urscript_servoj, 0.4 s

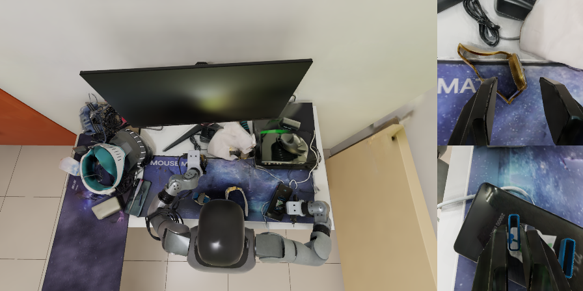R joints 0 -63 7 30 28 -47 90, 126 -252 45, -3 75 -67, 100 4 0, 9. L joints -36 42 -16 -24 -105 49 71, 308 108 87, 65 -13 -75, -2 -99 16, 37. Camera 76 24 1013, 32 1 -95, 6 -100 1
servoj([-0.0057, -1.0963, 0.1187, 0.5242, 0.4844, -0.8250, 1.5769]) # right
rq_move(227) # right
servoj([-0.6280, 0.7250, -0.2726, -0.4117, -1.8350, 0.8512, 1.2438]) # left
rq_move(139) # left

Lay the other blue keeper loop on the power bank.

rq_move(160) # right
rq_move(138) # left
